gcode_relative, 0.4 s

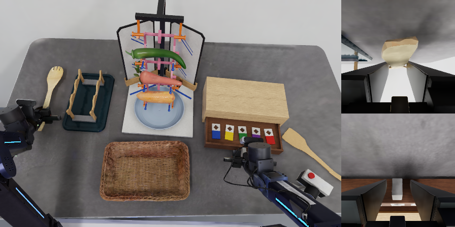R 291 -284 28, 60 -4 -80, 7 100 0, 35. L 450 460 37, 83 4 -55, -4 100 1, 23. Camera -3 5 860, 48 -3 -88, 2 -100 4

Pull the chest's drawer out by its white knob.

T1 G91 G1 X-14.6 Y1.1 Z33.0 A0.0 B2.0 C0.3 S41.6
T2 G91 G1 X-0.1 Y-0.2 Z-15.6 A-0.1 B0.2 C-0.1 S0.0
